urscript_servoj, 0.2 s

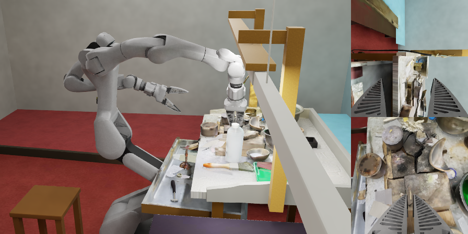R joints 31 -16 -149 -50 78 -14 67, 650 -141 302, 5 32 -95, 99 -17 0, 13. L joints 152 -17 -14 -163 -99 20 24, 369 255 294, 94 -2 -34, 34 0 94, 119. Camera 515 -1769 938, -9 94 -34, 100 9 0
servoj([0.5425, -0.2852, -2.5946, -0.8808, 1.3661, -0.2461, 1.1613]) # right
rq_move(227) # right
servoj([2.6589, -0.2904, -0.2373, -2.8379, -1.7195, 0.3527, 0.4237]) # left
rq_move(2) # left

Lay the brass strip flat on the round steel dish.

servoj([0.5177, -0.2605, -2.6003, -0.8292, 1.3510, -0.2316, 1.1967]) # right
rq_move(223) # right
